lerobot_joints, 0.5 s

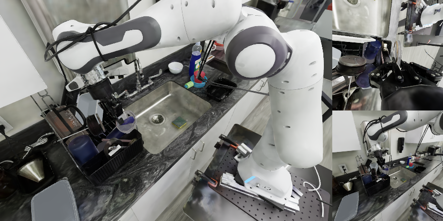R joints 17 27 7 -82 8 87 -67, 518 273 282, -42 1 -91, -91 1 42, 16. Camera 123 495 782, 41 -54 -73, -80 -60 0
{"j1.pos": 17.1, "j2.pos": 27.0, "j3.pos": 7.4, "j4.pos": -82.3, "j5.pos": 7.9, "j6.pos": 86.5, "j7.pos": -67.4, "grip.pos": 18}

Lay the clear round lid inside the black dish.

{"j1.pos": 16.9, "j2.pos": 27.6, "j3.pos": 7.6, "j4.pos": -81.1, "j5.pos": 7.8, "j6.pos": 84.8, "j7.pos": -66.9, "grip.pos": 0}
